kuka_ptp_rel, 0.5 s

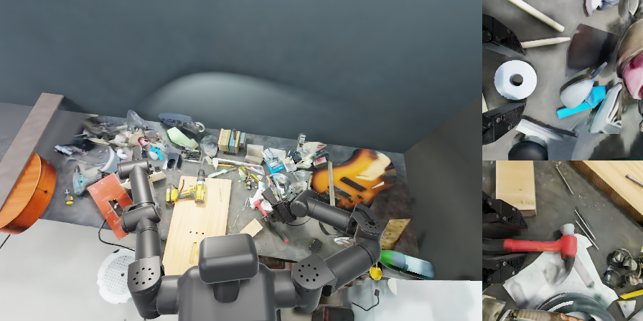R joints -63 -65 91 -117 -100 48 -24, 326 -184 25, 12 28 -95, 58 -80 -16, 43. L joints -59 18 7 -30 -11 64 -16, 603 464 16, 36 8 -93, 21 -98 0, 76. Camera 32 -40 1308, 44 -1 -90, -3 -100 0

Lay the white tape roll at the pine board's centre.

R: PTP_REL {A1 -0.20, A2 0.18, A3 0.01, A4 0.31, A5 -0.38, A6 0.42, A7 0.11}
R: GRIP(0.0)
L: PTP_REL {A1 0.02, A2 0.02, A3 0.01, A4 -0.08, A5 0.02, A6 0.01, A7 -0.05}
L: GRIP(42.3)
